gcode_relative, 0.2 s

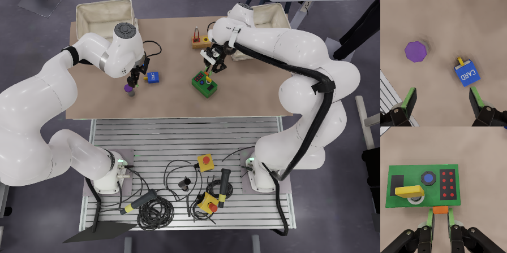R 439 -117 56, -34 36 -87, 72 69 0, 24. L 376 211 123, 6 6 -100, 93 -38 3, 81. Camera -141 -26 1069, 28 0 -96, -1 -100 -1

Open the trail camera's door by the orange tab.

T1 G91 G1 X-4.6 Y4.3 Z13.7 A-6.5 B-6.3 C0.5 S0.4
T2 G91 G1 X0.0 Y0.0 Z0.0 A0.0 B0.0 C0.0 S82.4
